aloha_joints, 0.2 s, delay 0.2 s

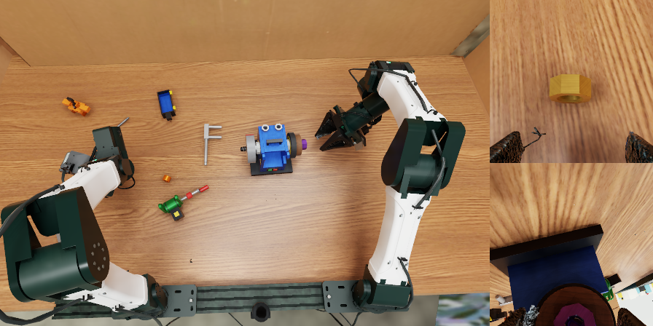R joints -6 142 118 -93 -41 74, 395 -189 90, -26 67 -69, -96 -10 27, 40. L joints 14 103 49 -14 -40 -57, 314 443 52, 14 69 -71, 98 -19 0, 52. Camera 62 39 785, 37 -2 -93, -3 -100 1
[0.238, 1.799, 0.862, -0.242, -0.693, -0.987, 0.57, -0.105, 2.475, 2.066, -1.628, -0.713, 1.290, 0.45]

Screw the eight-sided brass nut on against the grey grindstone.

[0.287, 1.854, 0.853, -0.143, -0.669, -0.928, 0.57, -0.105, 2.475, 2.066, -1.628, -0.713, 1.290, 0.45]
